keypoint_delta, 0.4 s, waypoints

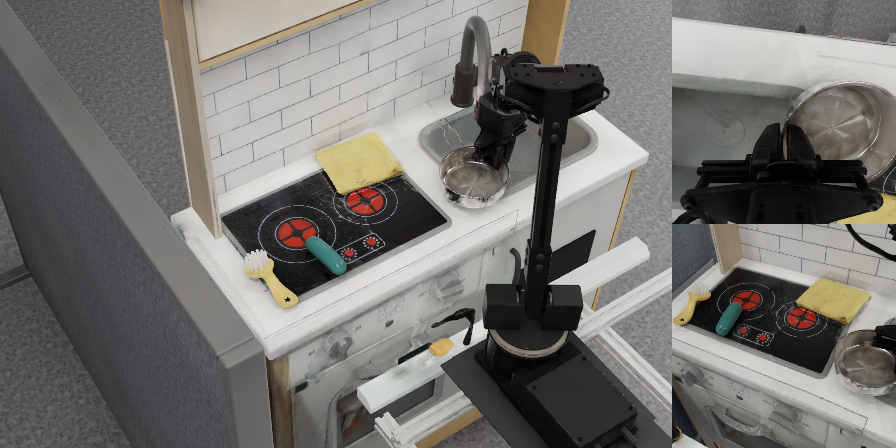R 225 993 1049, 0 100 0, -77 0 -64, 4. Camera 1108, 0 73 68, 100 0 0

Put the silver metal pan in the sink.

R543510541501501493501501510
